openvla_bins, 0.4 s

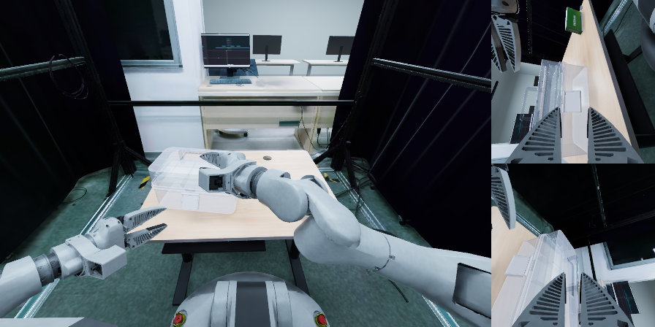R -122 -1 588, -63 -18 76, 6 -98 -18, 27. L -255 165 597, 53 -17 83, -5 97 23, 48. Base. Camera 574, 1 -84 -54

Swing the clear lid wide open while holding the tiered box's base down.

128 128 128 128 128 128 55 128 128 128 128 128 128 100 143 133 128
